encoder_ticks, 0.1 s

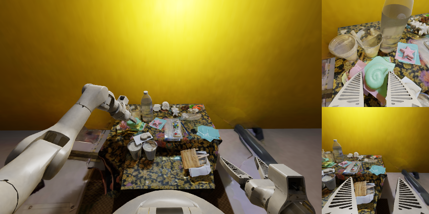R joints -127 4 8 -164 4 -17 6, 338 -266 220, 94 -2 -35, -2 -100 1, 119. L joints 5 26 25 -73 -34 73 -3, 733 237 92, 55 -14 -82, -26 -97 0, 69. Base. Camera 37 24 656, 84 0 -54, 0 -100 -1
600,2098,2142,185,2099,1855,2115,119,2109,2348,2329,1219,1658,2874,2008,69,0,0,2048

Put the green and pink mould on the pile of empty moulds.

600,2098,2142,185,2099,1855,2115,119,2110,2348,2325,1225,1658,2863,2009,64,0,0,2048
